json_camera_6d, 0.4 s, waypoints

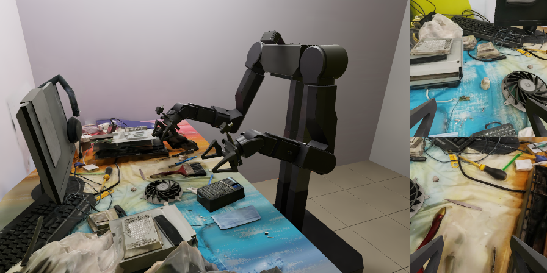R -215 1 1179, -59 76 -26, -65 -27 71, 75. L 16 86 838, -88 44 -18, -35 -34 87, 99. Camera 548, 0 -94 -34
{"right": {"position": [-0.215, 0.001, 1.179], "rotation": [-0.469, -0.587, -0.660, -0.654, -0.271, 0.706], "gripper": 0.075}, "left": {"position": [0.016, 0.086, 0.838], "rotation": [-0.323, -0.832, -0.452, -0.348, -0.340, 0.874], "gripper": 0.099}}

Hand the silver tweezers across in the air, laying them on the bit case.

{"right": {"position": [-0.282, 0.091, 1.131], "rotation": [-0.451, -0.256, -0.855, -0.873, -0.072, 0.482], "gripper": 0.076}, "left": {"position": [0.016, 0.086, 0.838], "rotation": [-0.323, -0.832, -0.452, -0.348, -0.340, 0.874], "gripper": 0.099}}
